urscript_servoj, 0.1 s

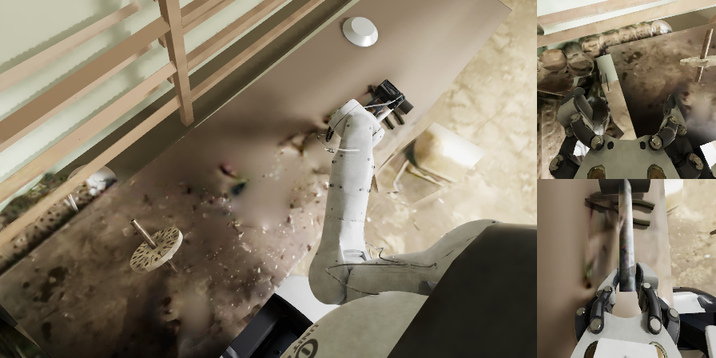R joints -64 -105 137 -110 -129 39 73, 271 -569 61, -4 -65 -76, -100 7 -1, 27. L joints 109 -80 -122 -134 51 -29 -60, 363 337 165, 81 -23 -54, -27 -96 1, 120. Camera 244 33 856, 14 -34 -93, -72 -67 14
servoj([-1.1165, -1.8246, 2.3881, -1.9242, -2.2485, 0.6853, 1.2731]) # right
rq_move(197) # right
servoj([1.8962, -1.4044, -2.1244, -2.3387, 0.8841, -0.5039, -1.0460]) # left
rq_move(0) # left

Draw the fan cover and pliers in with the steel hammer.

servoj([-1.1769, -1.7530, 2.4325, -1.9520, -2.1186, 0.5440, 1.2737]) # right
rq_move(255) # right
